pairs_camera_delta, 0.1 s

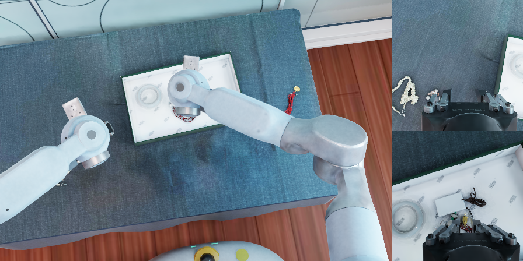R -20 -96 1329, -1 0 100, 100 7 1, 21. L -265 10 1212, -13 -2 99, 89 -44 11, 45. Camera 1274, 0 -28 -96

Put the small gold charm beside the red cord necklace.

R: position x=+0 y=+0 z=+7 rotation rx=+0.0 ry=+0.2 rz=+0.0 grip=-1 | L: position x=+0 y=+0 z=+0 rotation rx=+0.0 ry=+0.0 rz=-0.1 grip=+1
